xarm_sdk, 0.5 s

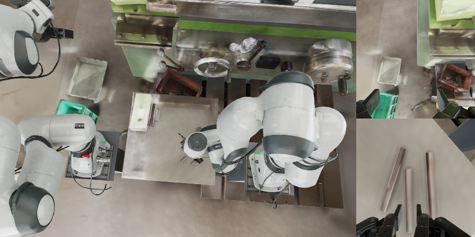R 1 -58 44, 0 1 -100, -70 -71 0, 27. L 352 480 463, 48 0 -88, 0 -100 0, 89. Camera -140 7 1242, 26 1 -97, 8 -100 1
right.set_servo_cartesian([0.7, -57.5, 44.4, -179.9, 0.4, -44.5])
right.set_gripper_position(255)
left.set_servo_cartesian([352.4, 480.1, 463.2, -179.8, -28.8, -0.3])
left.set_gripper_position(846)

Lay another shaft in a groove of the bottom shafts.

right.set_servo_cartesian([5.7, -56.3, 19.5, -180.0, -0.2, -43.6])
left.set_gripper_position(847)
